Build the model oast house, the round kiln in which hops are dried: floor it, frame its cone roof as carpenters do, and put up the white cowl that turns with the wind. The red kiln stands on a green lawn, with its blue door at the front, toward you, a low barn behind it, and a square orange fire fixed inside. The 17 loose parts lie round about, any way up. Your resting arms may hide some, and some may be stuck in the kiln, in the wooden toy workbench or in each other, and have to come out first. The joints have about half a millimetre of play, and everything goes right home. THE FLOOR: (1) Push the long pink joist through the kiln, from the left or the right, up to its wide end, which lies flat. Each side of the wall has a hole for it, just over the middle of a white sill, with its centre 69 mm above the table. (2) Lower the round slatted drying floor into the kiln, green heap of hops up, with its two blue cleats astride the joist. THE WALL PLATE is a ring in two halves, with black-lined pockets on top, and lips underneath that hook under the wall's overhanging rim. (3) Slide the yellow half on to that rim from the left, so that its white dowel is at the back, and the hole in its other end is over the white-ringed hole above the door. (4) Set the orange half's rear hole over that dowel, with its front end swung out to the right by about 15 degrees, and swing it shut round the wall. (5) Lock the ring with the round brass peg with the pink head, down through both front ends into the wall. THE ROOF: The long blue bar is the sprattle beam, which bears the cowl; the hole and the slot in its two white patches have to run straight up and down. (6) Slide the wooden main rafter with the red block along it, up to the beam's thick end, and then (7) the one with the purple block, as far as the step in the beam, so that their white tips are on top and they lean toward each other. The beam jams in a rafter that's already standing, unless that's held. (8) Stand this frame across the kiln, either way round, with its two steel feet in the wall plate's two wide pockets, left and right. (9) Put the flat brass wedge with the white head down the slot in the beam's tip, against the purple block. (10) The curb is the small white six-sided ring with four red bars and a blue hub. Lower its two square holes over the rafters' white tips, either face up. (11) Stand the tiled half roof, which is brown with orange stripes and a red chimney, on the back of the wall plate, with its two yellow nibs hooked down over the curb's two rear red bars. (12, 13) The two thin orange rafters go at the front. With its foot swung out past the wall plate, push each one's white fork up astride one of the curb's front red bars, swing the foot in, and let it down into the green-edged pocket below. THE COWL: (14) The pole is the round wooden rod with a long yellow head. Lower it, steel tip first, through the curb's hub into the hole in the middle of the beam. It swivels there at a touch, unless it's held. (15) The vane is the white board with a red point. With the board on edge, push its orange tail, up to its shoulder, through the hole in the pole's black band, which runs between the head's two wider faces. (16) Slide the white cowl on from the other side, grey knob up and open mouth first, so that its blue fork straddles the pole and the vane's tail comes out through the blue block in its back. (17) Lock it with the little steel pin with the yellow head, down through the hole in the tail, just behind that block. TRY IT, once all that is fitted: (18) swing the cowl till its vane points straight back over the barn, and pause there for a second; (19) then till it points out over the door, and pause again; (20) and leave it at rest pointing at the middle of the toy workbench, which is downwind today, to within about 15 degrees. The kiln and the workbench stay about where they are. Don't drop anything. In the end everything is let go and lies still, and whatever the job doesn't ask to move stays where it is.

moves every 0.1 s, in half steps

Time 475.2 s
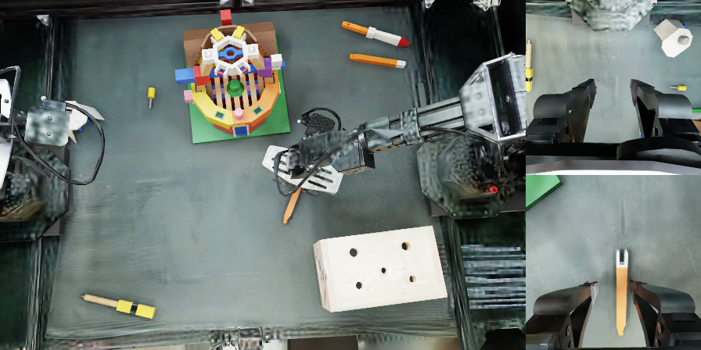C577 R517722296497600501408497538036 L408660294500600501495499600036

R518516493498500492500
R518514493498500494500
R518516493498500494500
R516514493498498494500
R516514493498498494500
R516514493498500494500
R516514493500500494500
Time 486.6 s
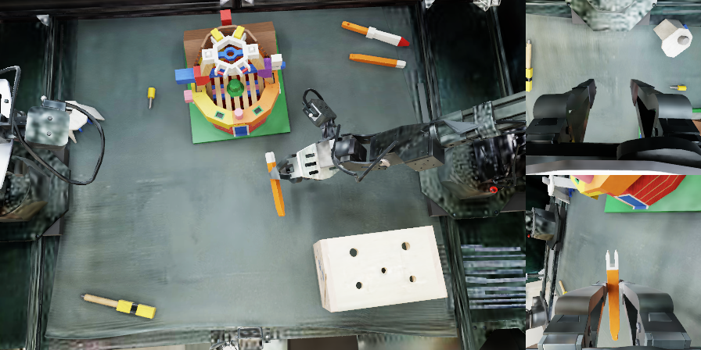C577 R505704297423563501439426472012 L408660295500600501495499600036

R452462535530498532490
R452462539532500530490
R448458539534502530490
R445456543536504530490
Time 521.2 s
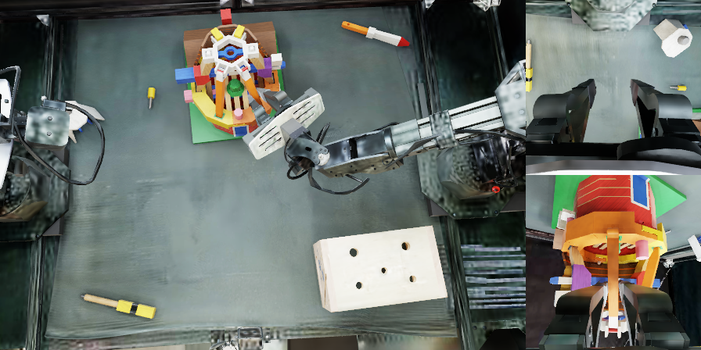C577 R496684331449551570580499559011 L408660295500600501495499600036

R498486502
R500488500
R500488500
R500488500
R500488500
R500488500
R500488500
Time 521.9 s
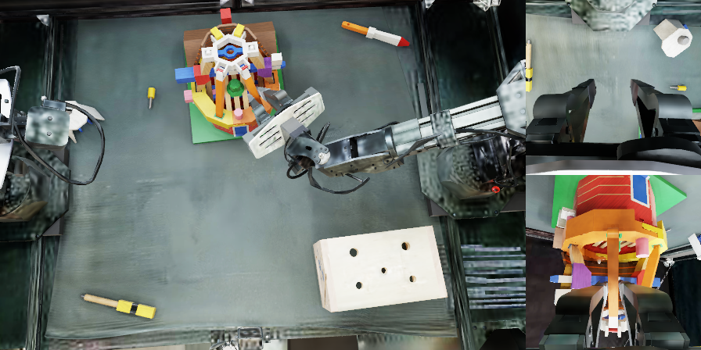C577 R496683331449550570581500559011 L408660295500600501495499600036

R500492498
R498494498
hold
hold
R498496502504500504490
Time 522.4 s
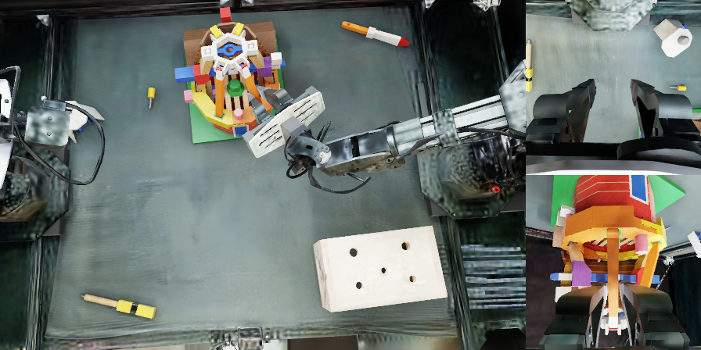C577 R495682331448550570581501559011 L408660295500600501495499600036

R496494508506502506490
R494496508510500509490
R494502506512500509490
R496514506514500509490
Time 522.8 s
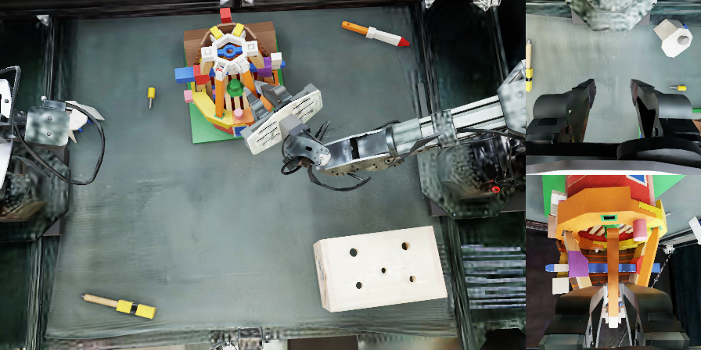C577 R494679333446542572581505558011 L408660295500600501495499600036

R500520504516500507490
R500522500510498501490
R504522496506498496490
R504522494
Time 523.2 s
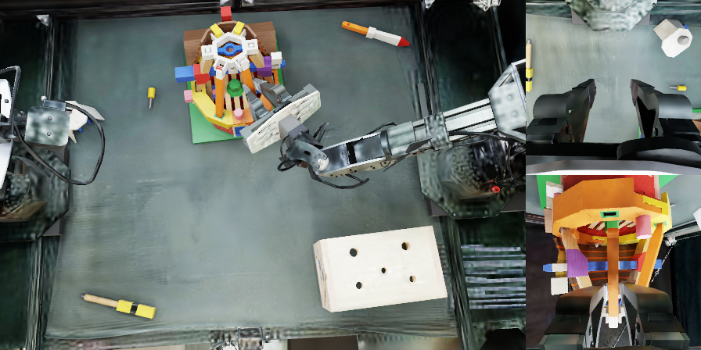C577 R493679334444536575581505558011 L408660295500600501495499600036

R504520494
R504520494
R504520496
R506522494
R504520494
R504520494
R504520494
R504520494
R504520494
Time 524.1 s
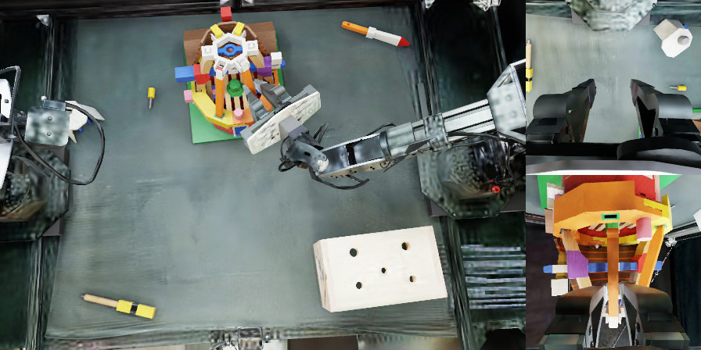C577 R493679334444536575581504558011 L408660295500600501495499600036

R504516496
R502510498
R502506500
R502504500
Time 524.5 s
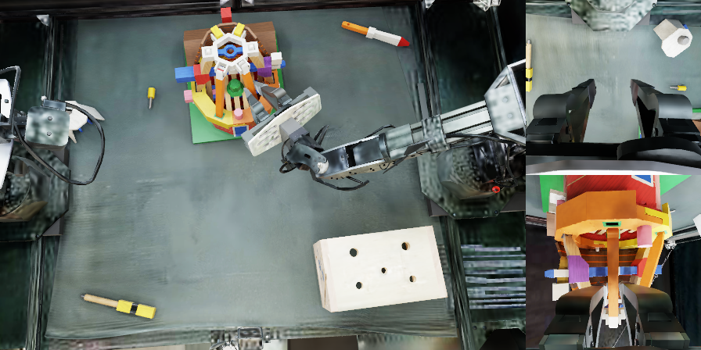C577 R494681333445537575581503559011 L408660295500600501495499600037

hold
hold
hold
hold
R500500500
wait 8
R500502498498502500490
hold
hold
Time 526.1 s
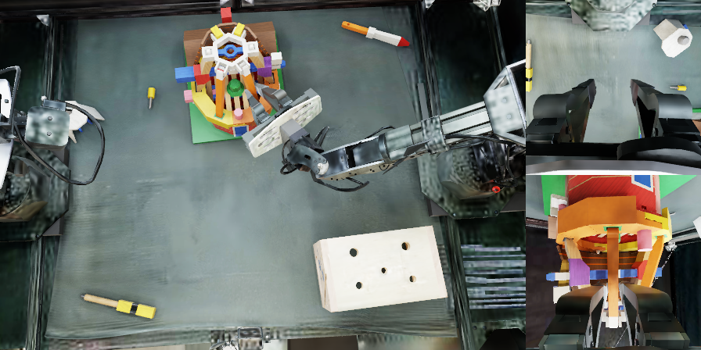C577 R494682333445538575581503558011 L408660295500600501495499600037

R498496500
R498496500
R498496500
R498496500
R498496502
R498496502
R496496500
R498496500
R496496500
R496494500
R496496500
R498496500
R498496500
R498496500
R498496500
R496494500
R498496500498500502490
R496496500
R496496500
R498494500
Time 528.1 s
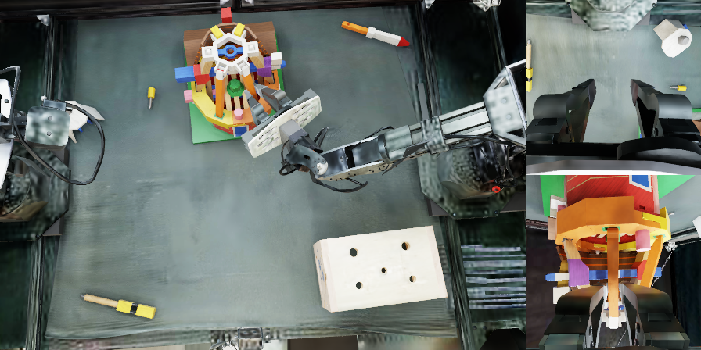C577 R494682333445538574581504558011 L408660295500600501495499600037

R498496500
R498494500
R498496500
R498496500
R498496500
R498496500
R498496500
R498496500
hold
R500496500
R500496502
R500496500
R500496500
R500496500
R500496500
R500498500502498502490
R502498500
R504504500
R506508500
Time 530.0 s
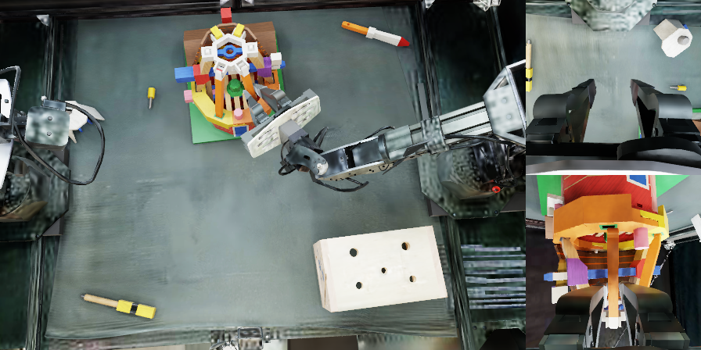C577 R494682333444537574581505558011 L408660295500600501495499600037

R506512500
R506516500
R506516500
R506516500
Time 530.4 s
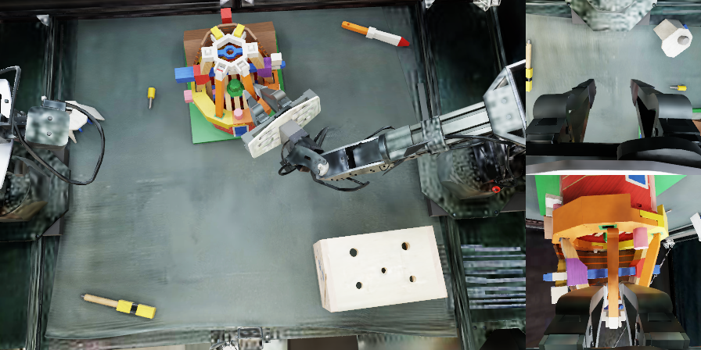C577 R493682333444537574581505559011 L408660295500600501495499600037

R506516500
R506516500
R504514500
R504512500
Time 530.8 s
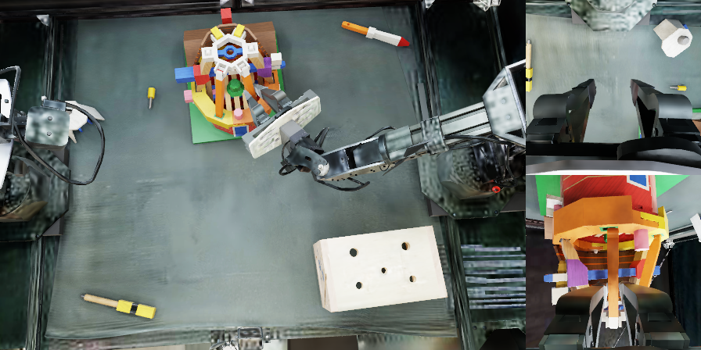C577 R494682333444536574581505559011 L408660295500600501495499600037

R504510500
R504510500
R504510500
R504510500
R504510500
R504510500
R504508500
R506510502
R504508500
R504508500
R504508500
R502502500500500500490
R498496500
R498498500500500500514
hold
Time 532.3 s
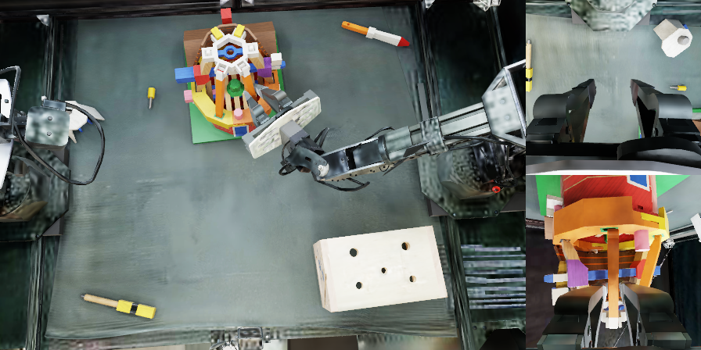C577 R494683333444537574581505559017 L408660295500600501495499600037

hold
R498492500500498502492
R498490500500498502490
R498488502502498502494
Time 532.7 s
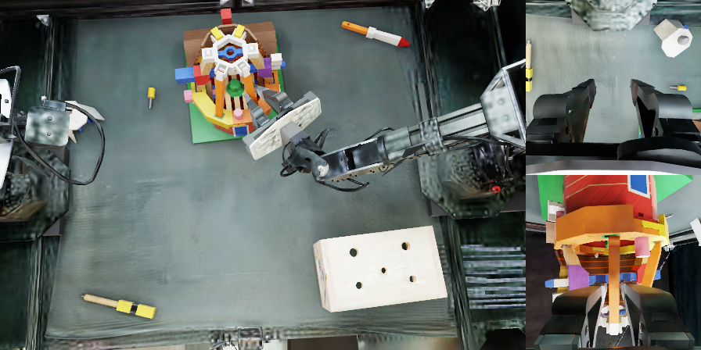C577 R494684332444538574581504559015 L408660295500600501495499600037

R498486502
R496484502
R496484502
R500486504
R502484506
R504484506
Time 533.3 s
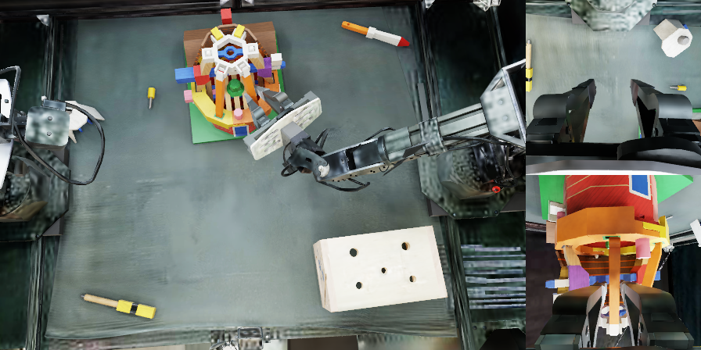C577 R494684332444538574580504559015 L408660295500600501495499600037

R504484508
R500482506
R496480504500502506500
R494480502500502506500
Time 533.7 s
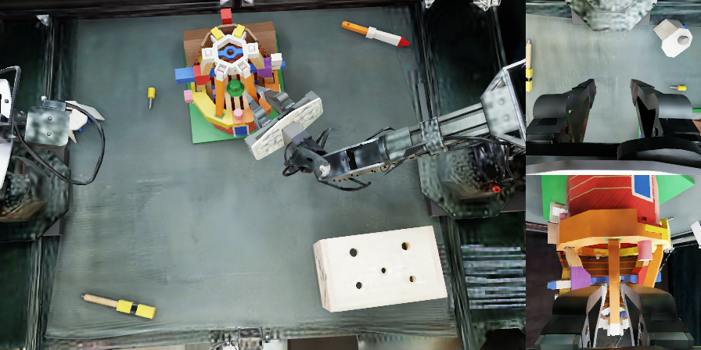C577 R495685333444538574580503560015 L408660295500600501495499600037

R492478502500502506500
R490480499
R490478499502500506500
R492480500
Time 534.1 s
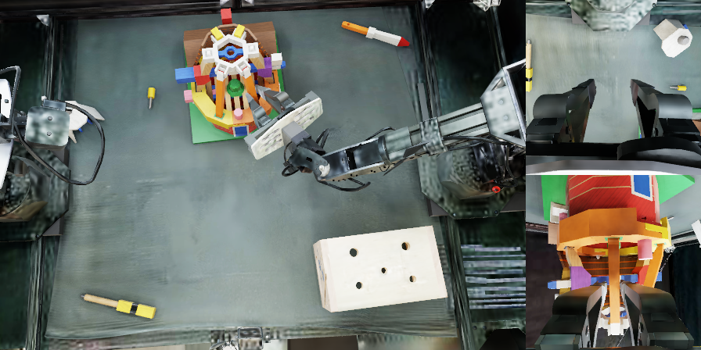C577 R495685333444538574581504559015 L408660295500600501495499600037

R492480500
R492480500
R492482500
R492482500
R492482500
R492482500
R492482500
R492482500
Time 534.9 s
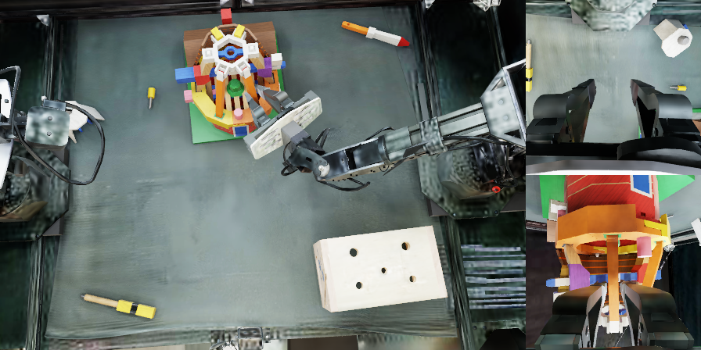C577 R494684333444537574580504559015 L408660295500600501495499600037

R496486500
R496490500
R498492500
R498492500
R498492500
R498492500
R498492500
R498492500
R500494500
R500494500
R500494500
R500494500
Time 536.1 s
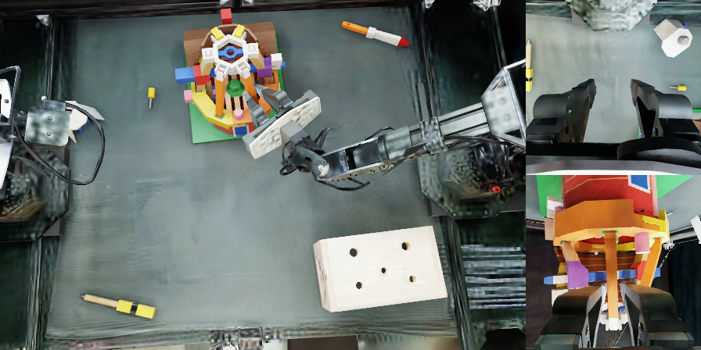C577 R494683333443537574580504559015 L408660295500600501495499600037

R500496500
hold
hold
hold
R500500500500500500510
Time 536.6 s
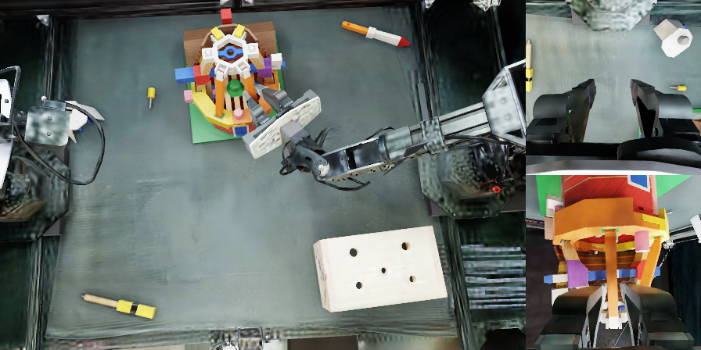C577 R494683333443536574580505559016 L408660295500600501495499600037

R500498500500500500510
R500500500498500500506
hold
hold
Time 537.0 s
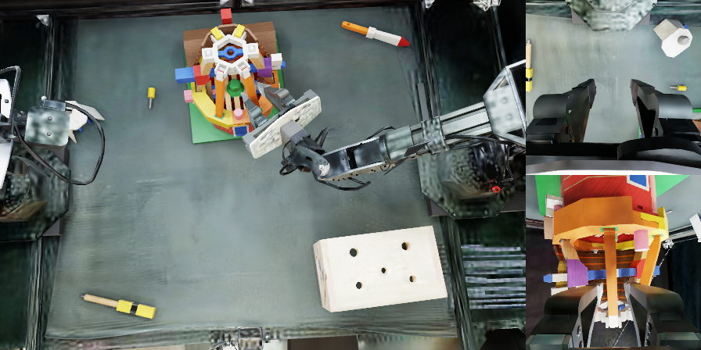C577 R494682332443536574580505559024 L408660295500600501495499600037

hold
hold
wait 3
R511494489 L496500496500516502500
R519488475 L491498489498532504500
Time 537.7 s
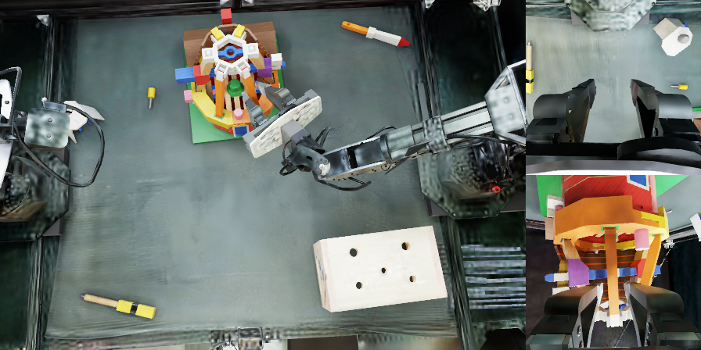C577 R494681332444537574581506559024 L408660294500600501500499600037

R532480460500500500500 L491500485498544506500
R543482446498500500500 L491502485496546506500
R548482473492512508500 L493504486496546506500
R548484503483524513500 L495504486496544508500
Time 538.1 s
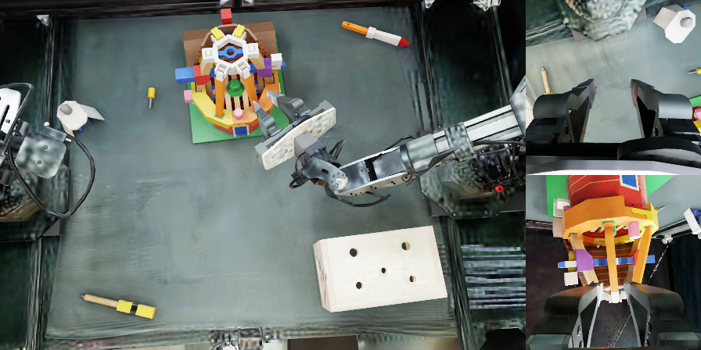C577 R500676326445537575583511555024 L407660292497600499528501596037

R549486523479532515505 L499508484496544508500
R549486527479532517505 L501510484496544508500
R549486527479534519500 L501512484496546508500
R547486525477534521500 L503514484496546508500
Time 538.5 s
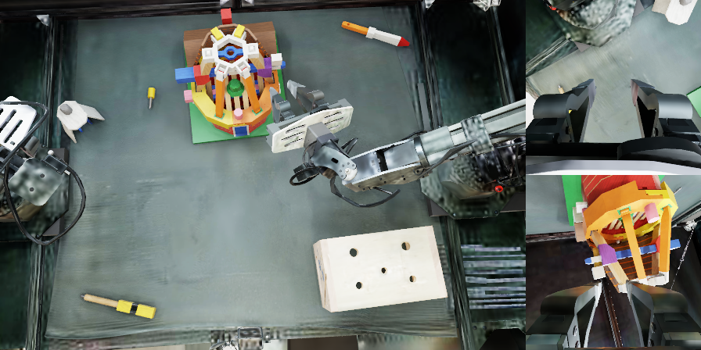C577 R509673330456542579589526536028 L408661290493600499553505585037

R547488521477534519500 L503516484493546510505
R547488519477534519500 L505518482493546510505
R547490515477534519500 L505520482493544510500
R547492513475536519500 L507520480494544508500
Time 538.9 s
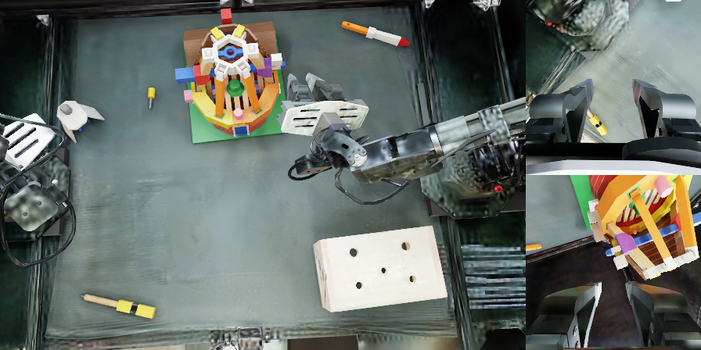C577 R517671334467549581591540513028 L409663288488599498574510566041

R548494509475534519505 L509522481492546508500
R550494507475534519505 L511522481491546510500
R550496503475534519500 L511522479491544510500
R548498501475536519500 L511522477492544508500
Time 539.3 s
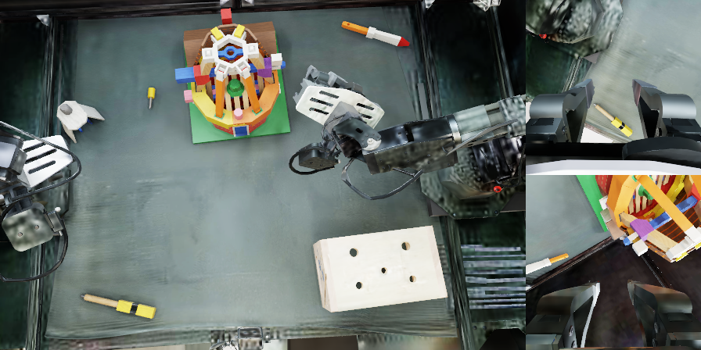C577 R526669335477558578586550488032 L411666285484599498589516542041

R548498497475536517500 L513524477492546508500
R549500493475534517500 L515524477492546508500
R549500489475534517500 L516524475491546510500
R547500485473534514500 L516524473489544509500
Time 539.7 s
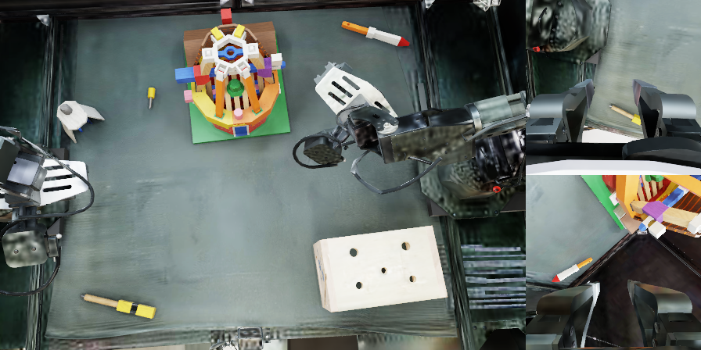C577 R534668333486567572575555463032 L415670281479598499597521515041

R545500481473534514500 L518522473490544507500
R545500479471534514500 L518520471488544505500
R546502475471534512500 L522520469488544505500
R544500473471534512500 L524518467488544505500
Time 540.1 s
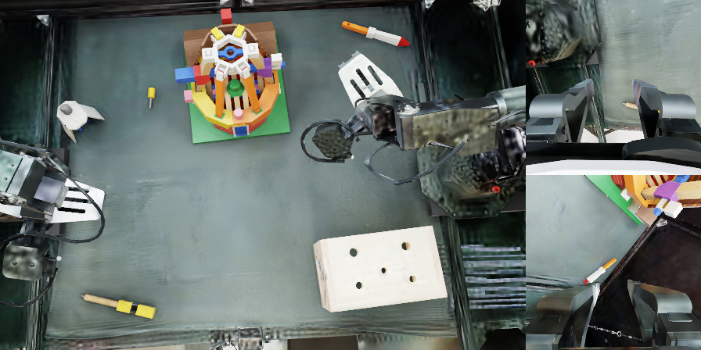C577 R543668330493578562561553441032 L418674277474597499596525487041

R544500469471534510505 L526520465488544505500
R544500465469534510505 L526518463486544505500
R542498460469532510500 L526518463486544505500
R541496458469532510500 L528518462486544505500
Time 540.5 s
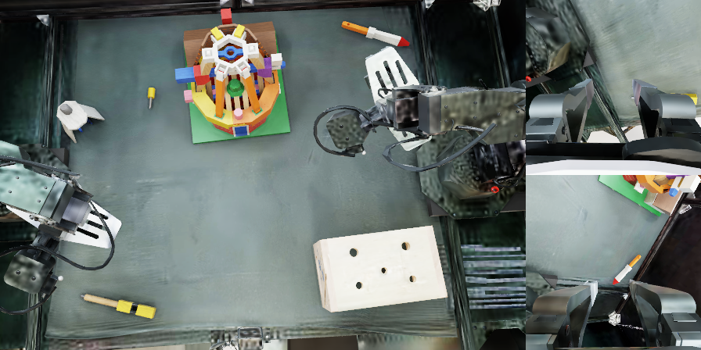C577 R551667324498588548544544422037 L423678271470595500587528459041

R539494452467532508500 L528518460486544505500
R541494450465532508500 L531518458486544505500
R541490446466530506500 L531518456486544505500
R539488444466530506500 L531518454486544505500
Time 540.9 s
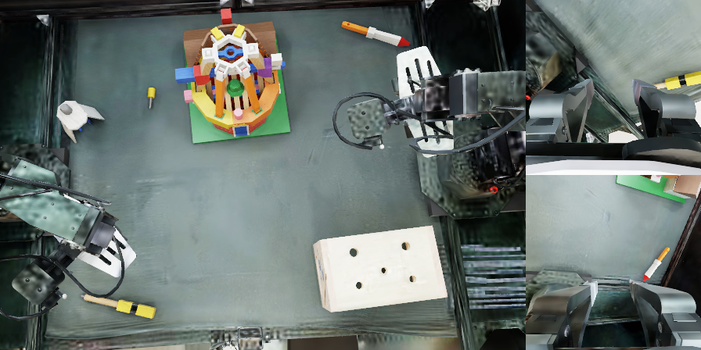C577 R559664315499595530526529408037 L429683265466594502571527435041

R540484440464528504500 L531518454484544505500
R542482438464528504500 L533518452484544505500
R542478434462526502500 L533518450484542505500
R542474432462522500500 L533516448484542505500
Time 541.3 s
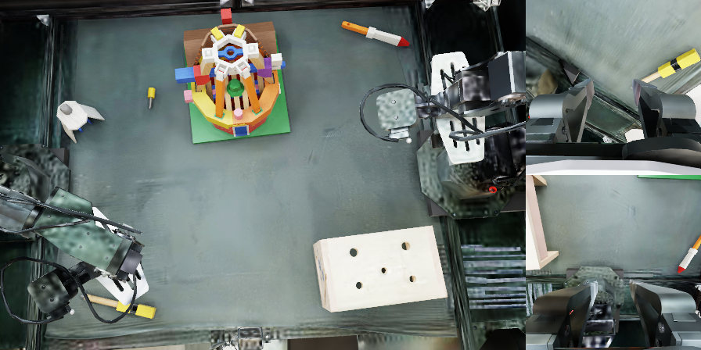C577 R568660305499600509510509401037 L435688257462593504550524417041

R527482453474514498500 L520508463488528503500
R510494475486508497500 L520508461488528503500
R497502490494504496500 L527512453486534505500
R492504496 L531516444482540507500
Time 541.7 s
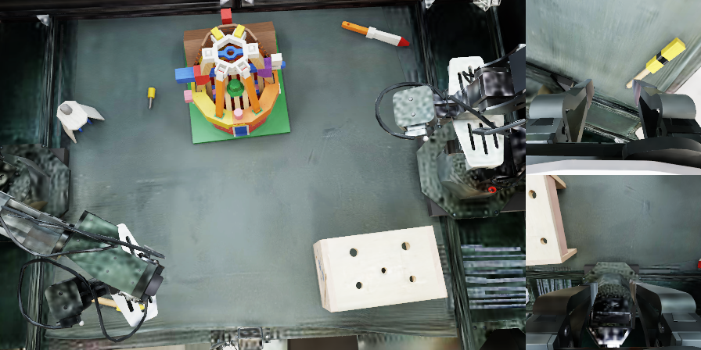C577 R571658301498600501506501400037 L440692250460591506531520407041

R492504498 L532518440482542507500
R494504496 L532518438482542507500
R492506496 L532518438482542507500
R492506498 L530520438482542507500
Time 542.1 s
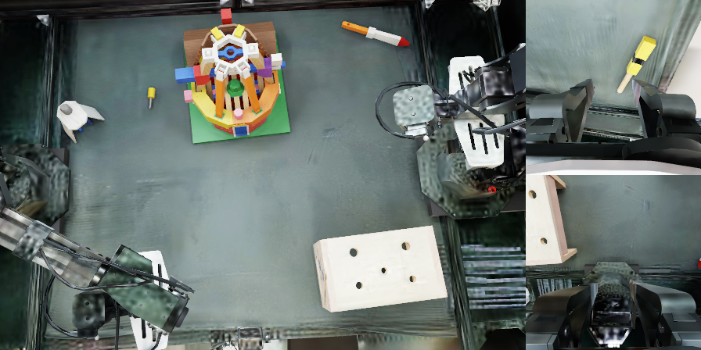C577 R571658301498600500505501400037 L446698240456590508505511401041

R492506498 L528518436482542507500
R492504498 L524520439482540507500
R492506498 L519522443484538507500
R492506498 L510510463488524503500
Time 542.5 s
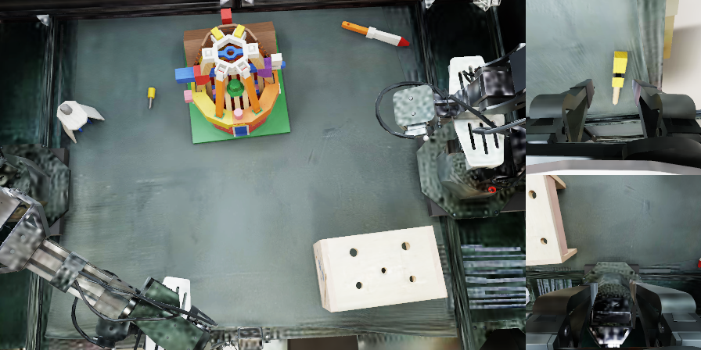C577 R571658301498600500505501400037 L451705231454588511481502402041

R492506498 L497508482494510502500
R492506498 L488510493
R492506498 L484514497498502502500
R492506498 L486506501
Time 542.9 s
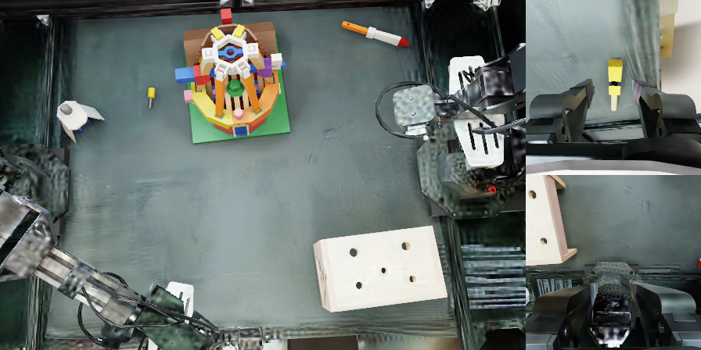C577 R571658301498600500505501400037 L450710230453588512478501402041

R492506498 L486504501
R492504498 L486502499
R494504498 L486504499
R496504498 L486502499
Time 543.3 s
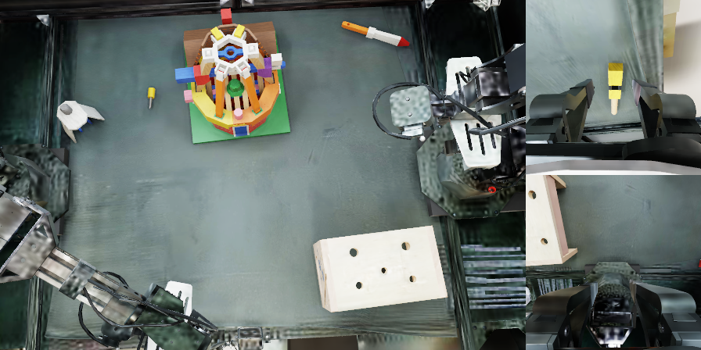C577 R570658301500600500505500400037 L449713230453587512478502402041

R496504498 L486502501498500502500
R496502498 L486500501
R496504498 L488498501
R496502498 L490494499
